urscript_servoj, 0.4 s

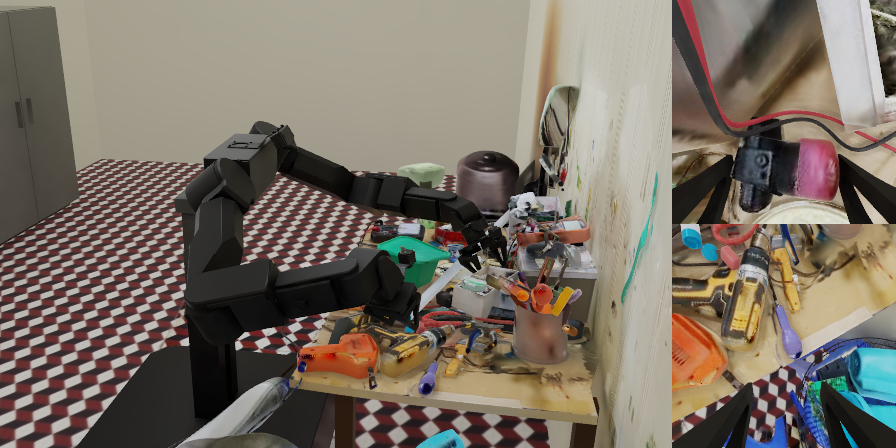R joints -40 66 22 -80 -79 60 78, 543 -417 161, 35 38 -86, 86 -49 14, 53. L joints 59 -26 -55 62 44 -23 -54, 746 141 42, 50 -33 -80, -75 -63 -21, 78. Torso joints 200. Base. Camera 615 -1666 818, -15 93 -34, 99 16 0
servoj([-0.7002, 1.1465, 0.3891, -1.4008, -1.3867, 1.0505, 1.3610]) # right
rq_move(119) # right
servoj([1.0297, -0.4487, -0.9547, 1.0907, 0.7747, -0.4040, -0.9391]) # left
rq_move(55) # left
set_torso([0.200])
set_base([0.000, 0.000, 0.0000])

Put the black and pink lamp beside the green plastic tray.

rq_move(118) # right
servoj([1.0296, -0.4549, -0.9531, 1.0914, 0.7761, -0.4040, -0.9391]) # left
rq_move(157) # left
